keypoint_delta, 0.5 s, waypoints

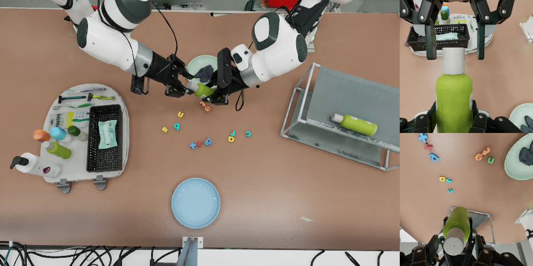R -27 708 417, 71 70 0, 1 -1 100, 55. L 26 765 414, -71 71 1, 1 -1 100, 47. Camera 1035, 1 95 33, 100 -1 0

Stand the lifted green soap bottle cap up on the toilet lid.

R505502499499500541498501456 L500500499499500460500499541
